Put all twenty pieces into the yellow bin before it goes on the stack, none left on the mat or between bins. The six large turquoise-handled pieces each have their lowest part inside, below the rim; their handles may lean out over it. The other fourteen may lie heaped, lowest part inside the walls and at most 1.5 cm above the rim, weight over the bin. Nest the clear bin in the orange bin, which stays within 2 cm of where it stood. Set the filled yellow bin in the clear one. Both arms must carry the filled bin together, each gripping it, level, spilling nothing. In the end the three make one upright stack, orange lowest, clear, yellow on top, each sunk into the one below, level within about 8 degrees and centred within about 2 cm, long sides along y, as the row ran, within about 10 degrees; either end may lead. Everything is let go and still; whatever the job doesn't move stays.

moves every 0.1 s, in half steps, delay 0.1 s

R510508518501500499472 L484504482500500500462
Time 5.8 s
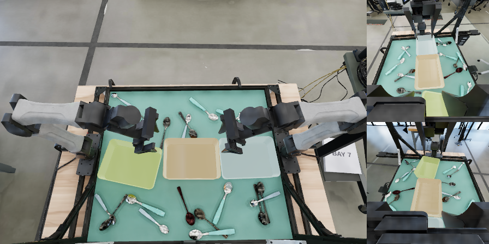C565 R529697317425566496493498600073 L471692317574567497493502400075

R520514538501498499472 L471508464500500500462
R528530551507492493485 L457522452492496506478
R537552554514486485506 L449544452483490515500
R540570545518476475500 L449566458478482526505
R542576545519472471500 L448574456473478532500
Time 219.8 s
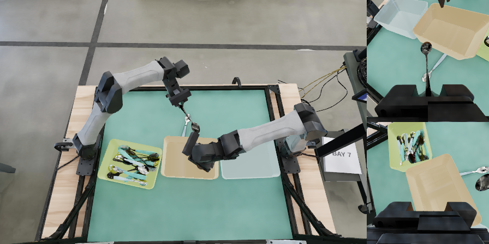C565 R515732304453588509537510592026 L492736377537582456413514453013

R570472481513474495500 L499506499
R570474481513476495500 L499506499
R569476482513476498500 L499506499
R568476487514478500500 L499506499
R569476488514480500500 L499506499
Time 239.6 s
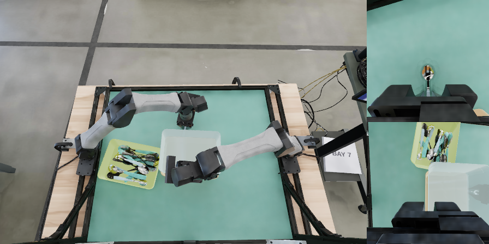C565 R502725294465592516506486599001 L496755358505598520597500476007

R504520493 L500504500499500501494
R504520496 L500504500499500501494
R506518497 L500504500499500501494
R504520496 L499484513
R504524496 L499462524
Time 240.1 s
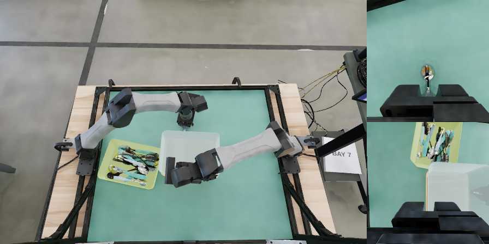C565 R502729294465592516506485599001 L495755358504598520597501476007

R506526497 L507444537
R506528497 L517436543501502493494
R506516497 L517442541501504493494
R504502496 L512456531
R504496496 L511466524
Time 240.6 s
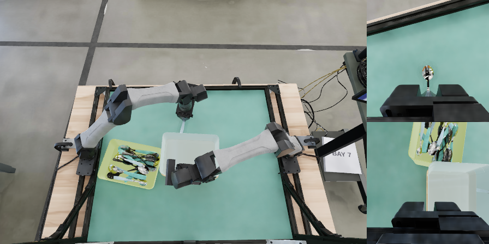C565 R502734294466593516506485599001 L495744366504598520597501477007

R504496496 L509480511
R504496496 L510484510
R501494496 L509484508
R501492496 L509482511
R501492496 L510482512
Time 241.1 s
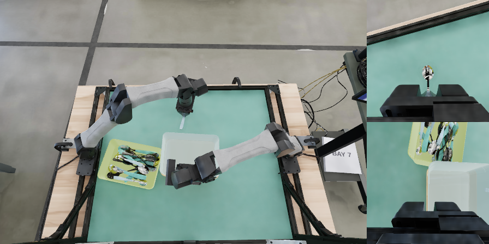C565 R502735294466593516506485599001 L495741369503598521597502476007

R501492496 L510484510
R501492496 L510484510
R501492496 L510486507
R500492497 L510490504
R501492499 L510494501
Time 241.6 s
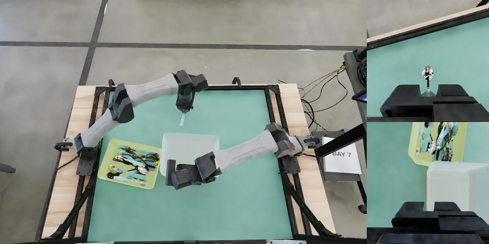C565 R503735294466593516506485599001 L495738372503598521597502476007

R501492499 L508496497
R501492499 L507496496
R501492499 L507496496
R501492499 L507496496
R500494500 L507496496
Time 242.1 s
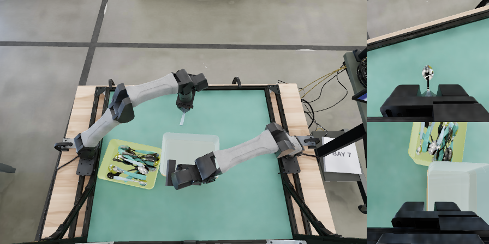C565 R503734294466593516506485599001 L495738372504598521597501475007

R499494501 L506498497
R499496501
hold
hold
hold
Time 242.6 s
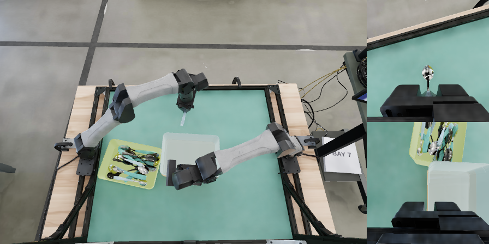C565 R503734293465592516506485599001 L496738371505598520597500475007

hold
R499500501500500500530 L493470493
R499500501500500500530 L487442488500502500494
R499500501500500500524 L490422485
R500484500 L485416475503514494494
R501470496 L475422463503524494494
R497452492 L459432447500532497494
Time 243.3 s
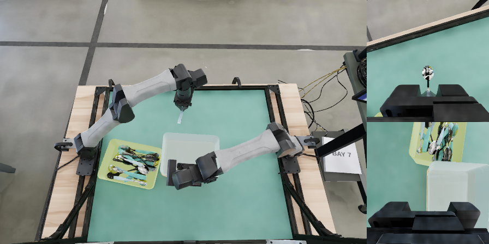C565 R504733294467593517506484599032 L492729370502598518596503473007

R488442486497500506500 L457430440501536493494
R499452475495494511500 L457438438501540493494
R513464463492488517500 L451452438501540496494
R523476458488480522500 L449464438500542497494
R531482461488476522500 L446470438500544497494
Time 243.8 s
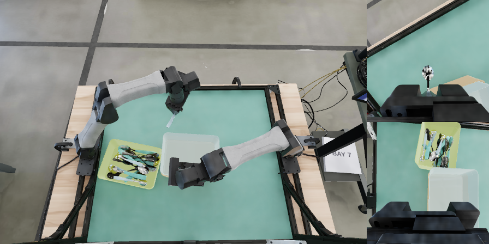C565 R504721290456589511503489599031 L482722359506599516587503451007

R532492466488472522500 L446468438500546497494
R534502469491470522500 L446466438501548496494
R536510468491466522500 L446468438501550496494
R537514466492466520500 L444470439501550496494
R541524462495468517500 L443474441501552496494
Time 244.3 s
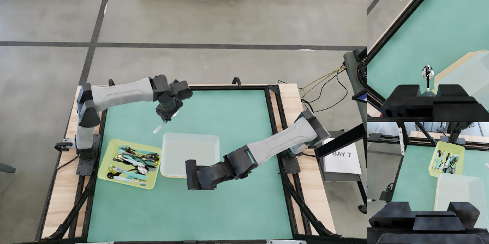C565 R509717284436576494488498599031 L472719348509599512570502428007

R545532458496472516500 L444476442500552494494
R536534468500480506500 L443476441500552494494
R524530484503488497500 L444476442500552494494
R507520496503494497500 L444478439501552496494
R503516497 L444480442501550496494
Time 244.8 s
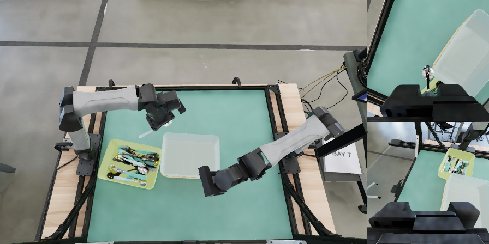C565 R514720279431571485478500597031 L462715338513599507544501410007

R503516497 L444484442501548496494
R503516497 L443486444500548494494
R503514497 L442496445500546494494
R503512497 L442504445500546494494
R501510496 L446520449501544496494
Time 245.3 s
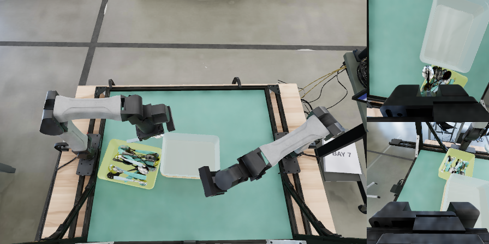C565 R514720279431571485477499597031 L453714327515599503515500401007

R500508497 L449534455501542496494
R500508497 L456548465501538496494
R499508499 L461556471500536497494
R499508499 L467562480500532497494
R500508500 L471564484500530497494
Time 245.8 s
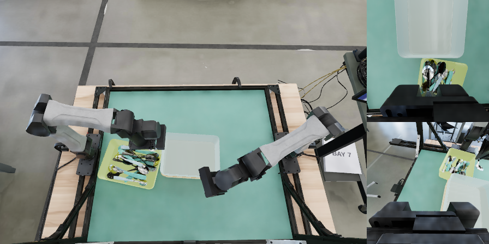C565 R514720278431571484476499597031 L448723320517598499493500400007

R500508500 L477540489500520497494
R500508500 L478536491501516499494
R500506500 L484536491501514496494
L480540489500514497494
L477528492500510500494
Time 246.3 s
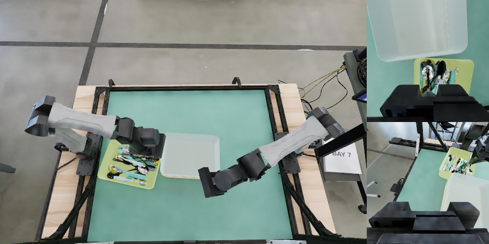C565 R514721278432572484476499597031 L446734319518598497482500402007

L481524493500506500494
L484524493
L483526492
L480526492
L483526492
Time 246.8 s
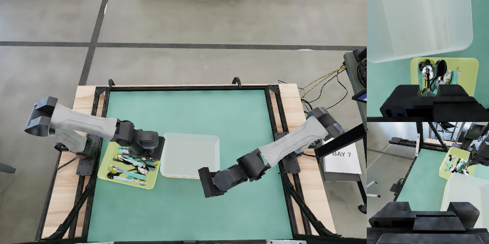C565 R514721278432572484476499597031 L445737319519598496480500402007

L481526493
L481528493
L480524495
L480518495
L481514493
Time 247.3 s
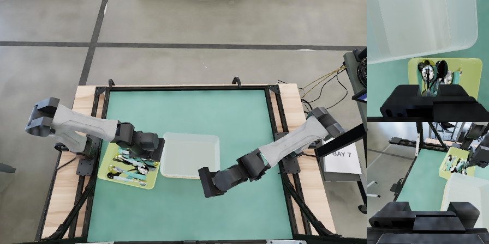C565 R514721278432572484476499597031 L445740318519598496479500402007

L483512495
L483512495
L483512495
L487508496
L487504499
L493500502
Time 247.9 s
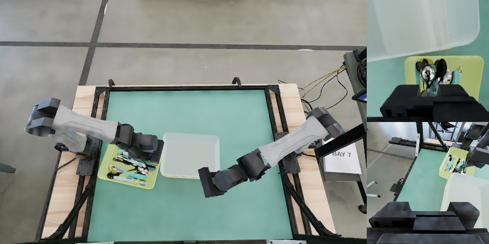C565 R514721278432572484476499597031 L443742317518598496478500402007

hold
L500496500
L501496501
L503496500
L503496500
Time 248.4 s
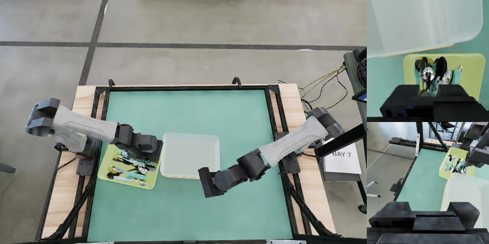C565 R514721278432572484476499597031 L443742318517598496478500402007

L503496500
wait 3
R482494513499500499496 L503498500500500497520
R463486528 L503498500500500497520
R446482540499500501500 L498488482501502499517
R431472550496504507500 L493480463506502500500
R429470549493506510500 L493474449514502497500
